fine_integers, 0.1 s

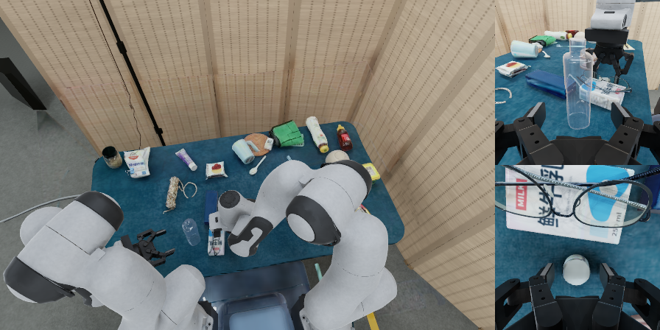R 307 64 22, 0 0 -100, 100 9 0, 56. L 268 319 115, 45 -84 -31, -88 -48 0, 78. Camera -126 19 1161, 57 -2 -82, -6 -100 -2
30669,6432,2163,-21143,-23212,60,5593,26833,31867,11511,18453,-11005,13428,7802

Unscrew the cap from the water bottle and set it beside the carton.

30626,6462,2366,-21123,-23212,71,5583,26821,31861,11529,18446,-11004,13423,7836
